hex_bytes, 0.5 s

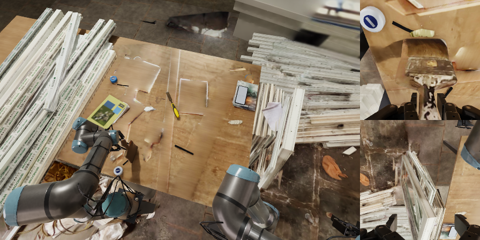R 641 836 -35, 12 88 47, -97 0 25, 88. L -344 1149 365, 63 76 -16, 25 -1 97, 35. Camera 1358, 0 90 43, 100 0 0

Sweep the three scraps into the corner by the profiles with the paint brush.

8008008008008008000009217FE70B7A97FB797FFF
